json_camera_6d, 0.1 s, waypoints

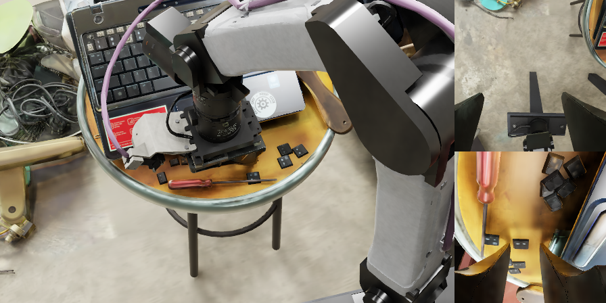R 22 0 803, 0 50 87, -33 -82 47, 32. L -361 -84 503, -13 4 99, 97 -22 13, 87. Camera 713, 0 -50 -87
{"right": {"position": [0.022, 0.000, 0.803], "rotation": [-0.945, 0.283, -0.162, -0.326, -0.820, 0.470], "gripper": 0.032}, "left": {"position": [-0.361, -0.084, 0.503], "rotation": [-0.224, -0.975, 0.010, 0.966, -0.221, 0.134], "gripper": 0.087}}

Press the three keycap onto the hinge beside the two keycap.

{"right": {"position": [0.025, 0.005, 0.809], "rotation": [-0.945, 0.287, -0.155, -0.326, -0.813, 0.483], "gripper": 0.031}, "left": {"position": [-0.361, -0.085, 0.503], "rotation": [-0.224, -0.975, 0.009, 0.966, -0.221, 0.133], "gripper": 0.087}}
